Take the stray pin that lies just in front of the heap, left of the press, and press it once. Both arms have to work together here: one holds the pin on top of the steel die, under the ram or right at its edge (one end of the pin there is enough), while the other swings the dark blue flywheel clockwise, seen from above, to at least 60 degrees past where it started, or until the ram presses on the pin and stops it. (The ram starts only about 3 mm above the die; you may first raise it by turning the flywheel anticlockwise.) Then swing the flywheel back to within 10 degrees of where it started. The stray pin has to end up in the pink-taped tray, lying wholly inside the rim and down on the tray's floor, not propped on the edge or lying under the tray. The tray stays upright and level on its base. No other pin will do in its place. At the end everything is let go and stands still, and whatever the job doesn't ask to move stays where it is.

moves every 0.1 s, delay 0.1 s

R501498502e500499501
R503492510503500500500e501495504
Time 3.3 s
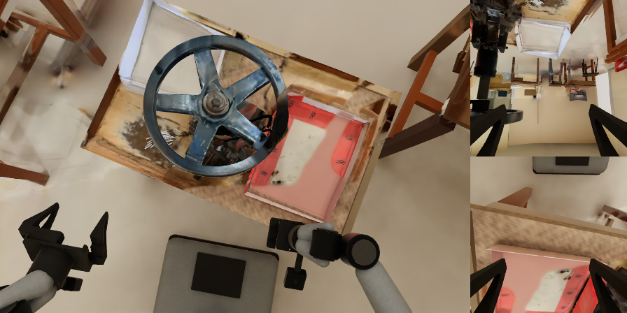C582 R532749236496600502401495516089e583693167 L428684251513561578401500517089e375698165

R506483520505499500500e501490509
R508474529508498499500e501485513
R510464537511498499500e501481516
R509455541513498500500e501476517
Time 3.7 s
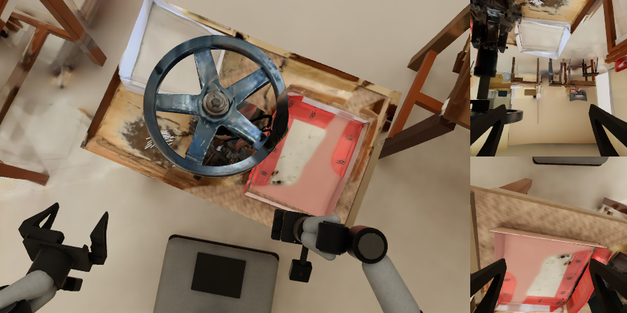C582 R534740245495599510401494514089e583688171 L428684251513561578401500517089e375698165

R511448544514497499500e500471519
R509441544514496498500e498467520
R507433542515496498500e496463519
R504427539516495498500e495460516
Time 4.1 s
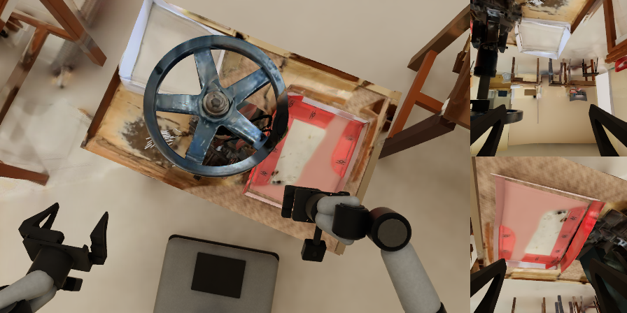C582 R538719261494596527401492509089e582676177 L428684251513561578401500517089e375698165

R503425534515495497500e493458513
R500426528514495497500e491458511
R497426522514494497500e490459507
R496430517513494496500e489462504
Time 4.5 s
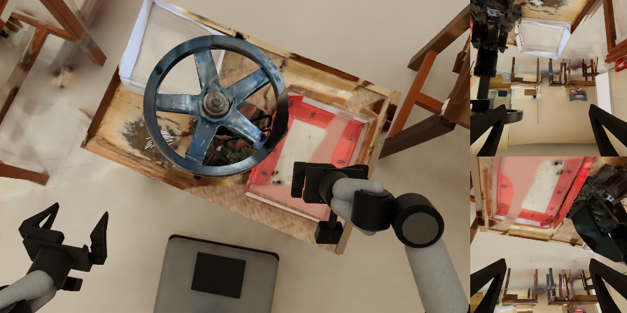C582 R538691272494590543400493501089e579660181 L428684251513561578401500517089e375698165

R495436512511495496500e489465502
R493444507509496497500e489469500
R493453504508497497500e491475499
R494465502506497498500e493482498
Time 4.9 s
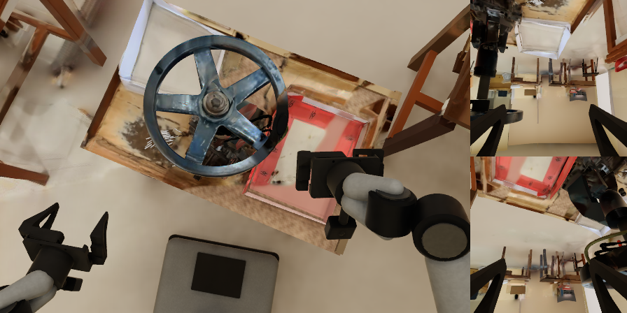C582 R537670275495584554400497495089e576649182 L428684251513561578401500517089e375698165

R496480501504498499500e495489499
R499492501e498496500
hold
hold
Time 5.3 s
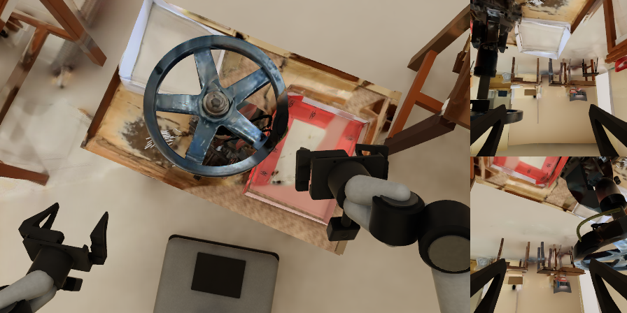C582 R535664275494583556400498493089e574645181 L428684251513561578401500517089e375699164

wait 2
L493512505499501492500
L487524510497501484500
L488519507497500488500
L493517506499501489500e511527499
